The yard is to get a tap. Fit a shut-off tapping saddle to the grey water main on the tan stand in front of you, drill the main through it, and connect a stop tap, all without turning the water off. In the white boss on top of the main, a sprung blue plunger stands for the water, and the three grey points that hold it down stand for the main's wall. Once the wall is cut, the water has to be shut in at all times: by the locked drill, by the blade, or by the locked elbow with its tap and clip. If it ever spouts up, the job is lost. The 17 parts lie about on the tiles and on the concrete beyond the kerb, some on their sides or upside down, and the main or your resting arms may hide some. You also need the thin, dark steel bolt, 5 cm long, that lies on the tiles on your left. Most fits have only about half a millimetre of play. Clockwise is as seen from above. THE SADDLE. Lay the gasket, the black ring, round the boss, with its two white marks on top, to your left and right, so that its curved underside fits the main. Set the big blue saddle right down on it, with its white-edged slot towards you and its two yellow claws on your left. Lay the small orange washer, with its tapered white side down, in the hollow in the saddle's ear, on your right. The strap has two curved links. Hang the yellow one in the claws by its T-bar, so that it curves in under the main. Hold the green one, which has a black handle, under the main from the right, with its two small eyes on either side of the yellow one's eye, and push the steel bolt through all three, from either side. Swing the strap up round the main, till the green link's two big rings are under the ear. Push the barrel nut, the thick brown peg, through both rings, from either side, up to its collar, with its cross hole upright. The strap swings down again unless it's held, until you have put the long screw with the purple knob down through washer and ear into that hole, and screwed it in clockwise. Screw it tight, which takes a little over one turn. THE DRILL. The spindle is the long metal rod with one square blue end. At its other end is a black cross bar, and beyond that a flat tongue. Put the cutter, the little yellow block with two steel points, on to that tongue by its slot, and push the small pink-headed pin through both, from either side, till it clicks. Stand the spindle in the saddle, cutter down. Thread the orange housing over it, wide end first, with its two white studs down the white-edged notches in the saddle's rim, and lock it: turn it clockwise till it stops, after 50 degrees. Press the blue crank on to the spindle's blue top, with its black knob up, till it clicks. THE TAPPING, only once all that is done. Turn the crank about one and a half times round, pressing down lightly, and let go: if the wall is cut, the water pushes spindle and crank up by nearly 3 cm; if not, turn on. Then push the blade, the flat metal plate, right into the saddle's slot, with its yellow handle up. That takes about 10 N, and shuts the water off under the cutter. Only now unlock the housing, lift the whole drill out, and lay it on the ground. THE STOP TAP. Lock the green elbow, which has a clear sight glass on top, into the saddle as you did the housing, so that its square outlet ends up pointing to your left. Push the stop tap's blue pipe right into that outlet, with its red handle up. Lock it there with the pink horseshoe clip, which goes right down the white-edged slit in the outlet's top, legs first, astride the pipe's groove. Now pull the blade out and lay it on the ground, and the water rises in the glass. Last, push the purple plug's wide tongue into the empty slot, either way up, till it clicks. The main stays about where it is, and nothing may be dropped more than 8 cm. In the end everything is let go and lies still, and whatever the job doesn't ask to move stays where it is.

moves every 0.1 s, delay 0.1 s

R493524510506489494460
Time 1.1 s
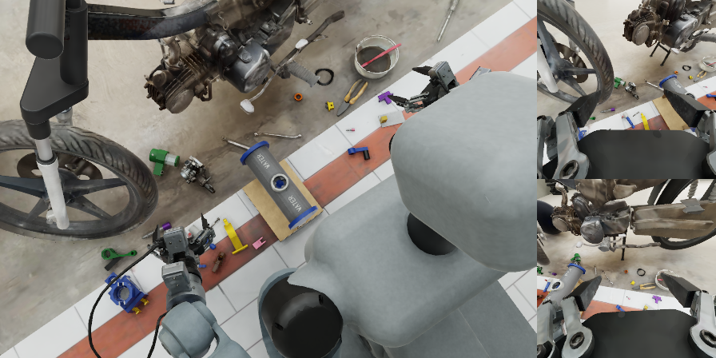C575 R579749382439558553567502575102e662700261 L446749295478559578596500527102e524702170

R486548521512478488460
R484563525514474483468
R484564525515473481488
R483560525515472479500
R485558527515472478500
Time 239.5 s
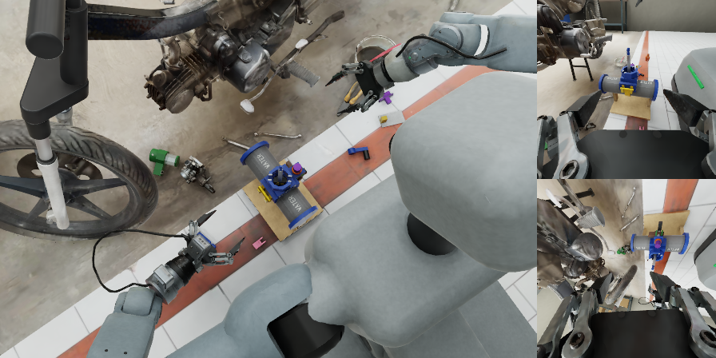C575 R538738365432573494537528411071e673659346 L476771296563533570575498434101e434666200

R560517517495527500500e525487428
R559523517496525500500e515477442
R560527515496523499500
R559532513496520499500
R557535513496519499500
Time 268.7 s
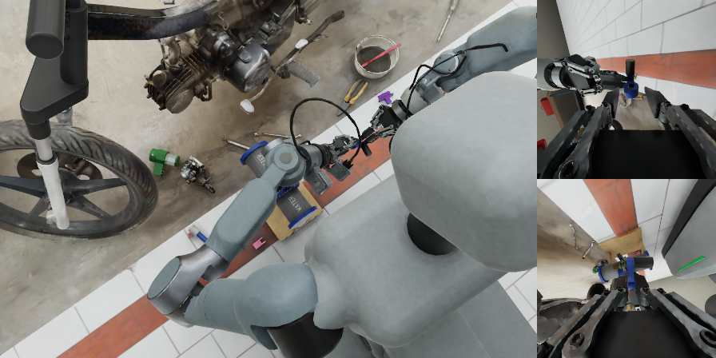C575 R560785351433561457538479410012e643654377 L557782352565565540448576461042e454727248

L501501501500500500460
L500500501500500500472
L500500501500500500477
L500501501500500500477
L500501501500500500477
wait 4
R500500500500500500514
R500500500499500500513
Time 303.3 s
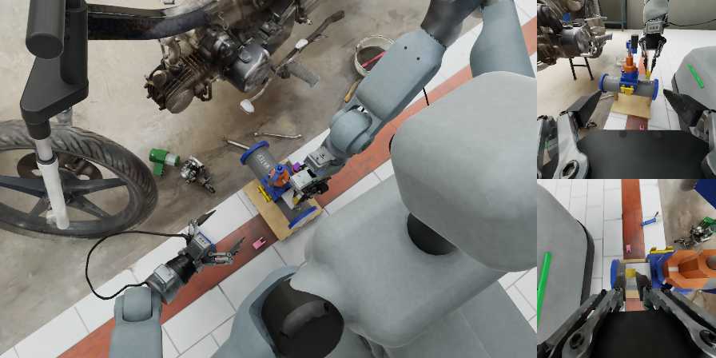C575 R517791313465587466440507580018e594669389 L476770296563535570575498434101e449678184

R490502518503502501490
R489501519503502501490
R488501521504501502490
R487502522504502502490
R488502522504502502490e496493500
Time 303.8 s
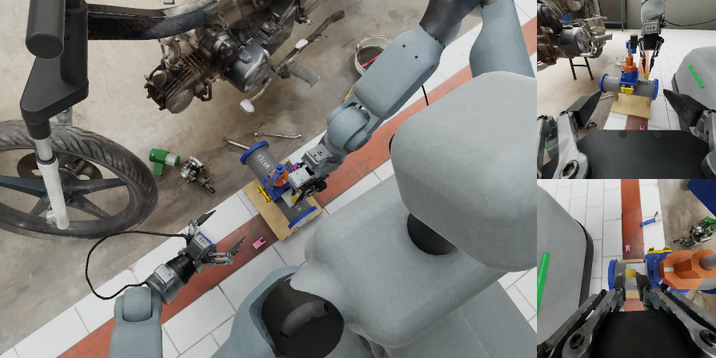C575 R516791313465587465440508580018e593668389 L476770296563535570575498434101e449678184

R488501522504502502490e496493500
R488501521505502503490
R488501521505502503490
R488501521505502503490
R488501521504502502490
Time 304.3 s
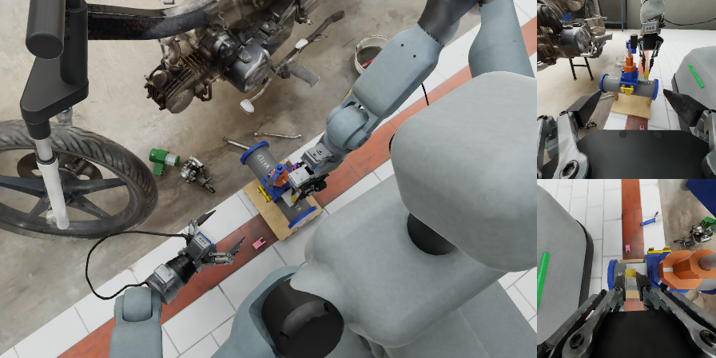C575 R516791314465587465440508579018e592667389 L476770296563535570575498434101e449678184

R489501519504502502490
R490501517504502502490
R491501516503502502490
R493501513503502501490
R495500511502502501490
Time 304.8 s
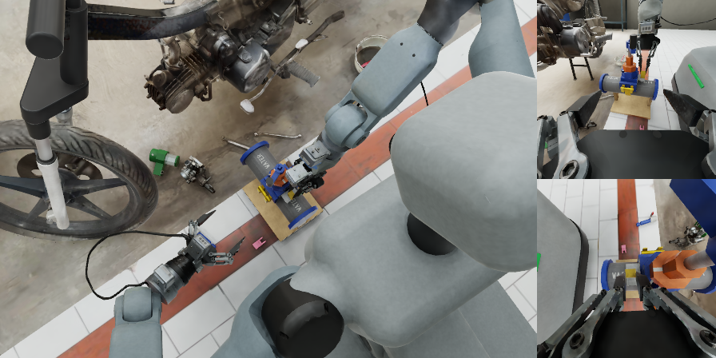C575 R514791317464587467440505580018e592666389 L476770296563535570575498434101e449678184

R496500510
R496500509
R496501509
R496501509
R496500509
R496500509
R496501509
R496501509
R496500509
R496500509
R497501507
R498501504
R499501502
R500500500
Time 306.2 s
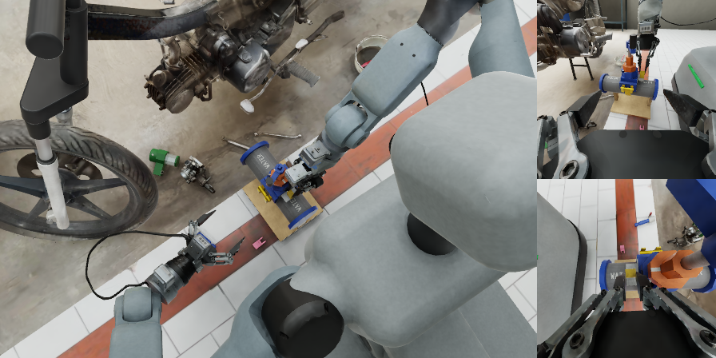C575 R514791317463587468441505581018e592667389 L476770296563535570575498434101e449678184

R500500500500501501514
hold
hold
R499500501500500500494
R499500502501500500491
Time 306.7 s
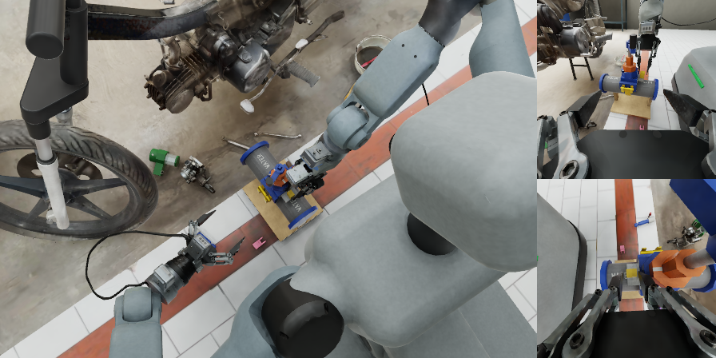C575 R514791317462587469442504581028e593667389 L476770296563535570575498434101e449678184

R499500502500500500493
hold
hold
hold
hold
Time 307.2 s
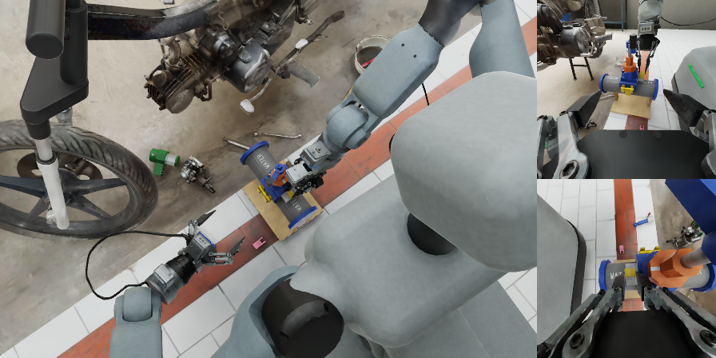C575 R514791317462587469442504581021e593667389 L476770296563535570575498434101e449678184

R501500498500500500506
R502500497500500500506
R502500497
R501500498
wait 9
R505490503
R509479507
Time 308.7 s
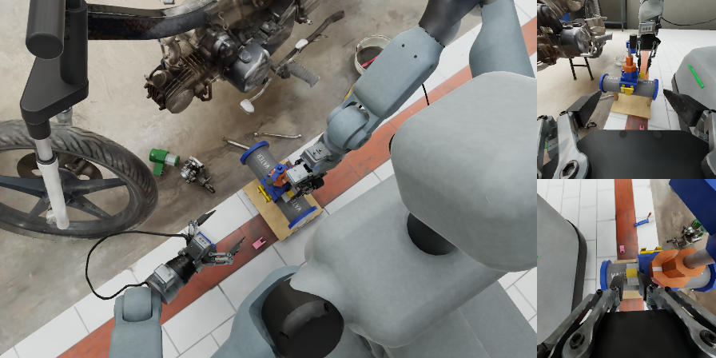C575 R514791317462587469442504581026e594667389 L476770296563535570575498434101e449678184

R510475511
R509476511500500502500
R502484512498500504540
R496491513496500506540
R491495518496500508540
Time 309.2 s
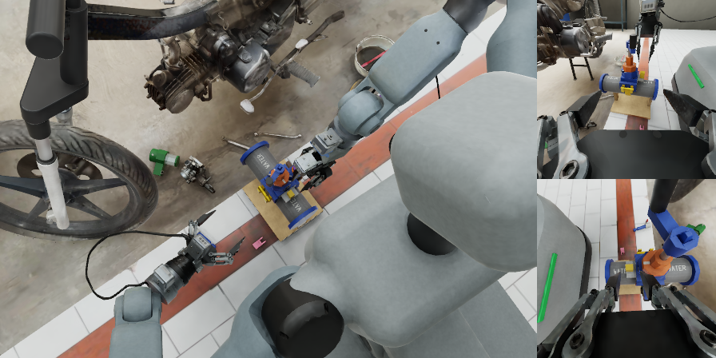C575 R517780321459585466441504581047e603659390 L476770296563535570575498434101e449678184

R492496519496500507521
R494498515497500505510
R495499513498501504500e512504498
R496499511498501504500
R495498510498500503500
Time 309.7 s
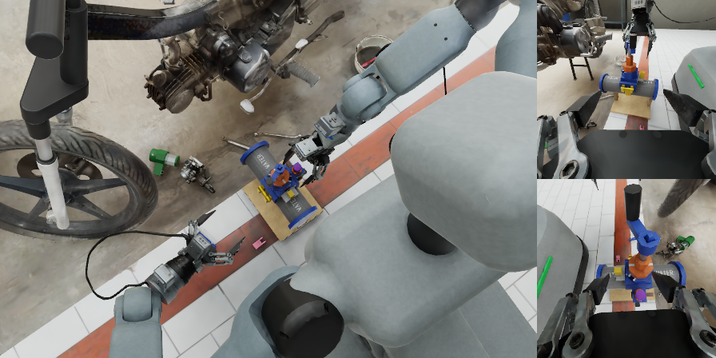C575 R513778327450578461441503580077e610659389 L476770296563535570575498434101e449678184

R496498508499500503500
R496498508499501503500
R497499508498501503500
R497499508
R497500507499500502500
